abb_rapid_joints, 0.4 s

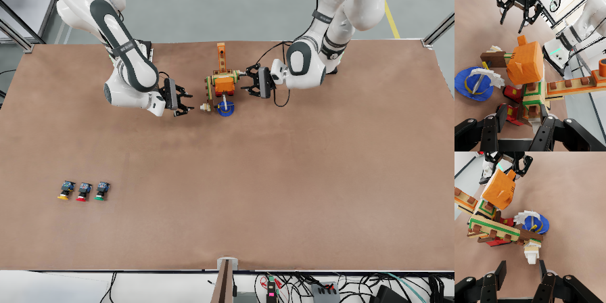R joints 30 9 2 -145 74 130 -120, 292 -161 109, -33 68 -66, 94 13 -33, 53. L joints -79 8 32 -151 -103 122 100, 200 78 136, -32 -83 -47, -68 -15 72, 54. Camera 826 28 928, -33 -2 -94, 0 100 -2
T_ROB_R: MoveAbsJ [30.1,8.9,2.1,-144.6,74.1,129.9,-119.5], vmax, fine, tool0;
T_ROB_R: g_MoveTo 53.1;
T_ROB_L: MoveAbsJ [-79.2,7.9,32.2,-151.3,-102.7,122.1,100.0], vmax, fine, tool0;
T_ROB_L: g_MoveTo 53.5;

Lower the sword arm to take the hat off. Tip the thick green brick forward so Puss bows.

T_ROB_R: MoveAbsJ [29.2,8.1,1.9,-145.1,73.4,127.8,-119.6], vmax, fine, tool0;
T_ROB_R: g_MoveTo 52.6;
T_ROB_L: MoveAbsJ [-77.1,-5.3,34.2,-157.4,-95.0,124.4,95.9], vmax, fine, tool0;
T_ROB_L: g_MoveTo 53.4;
